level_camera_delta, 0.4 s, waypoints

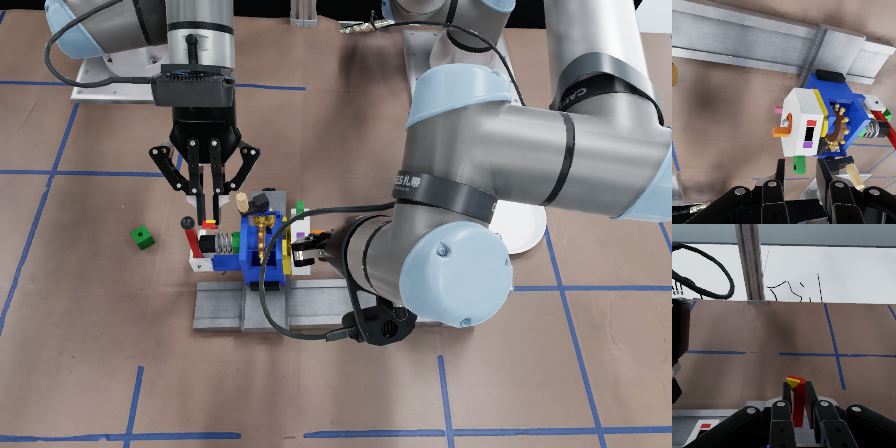R -131 522 304, 3 65 -76, -100 -1 -4, 16. L 16 560 292, -30 81 51, -94 -16 -30, 28. Camera 792, 5 87 49, 100 -5 0

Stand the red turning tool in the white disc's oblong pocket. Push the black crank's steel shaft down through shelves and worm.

R565518493501500500484 L549493471490513505499
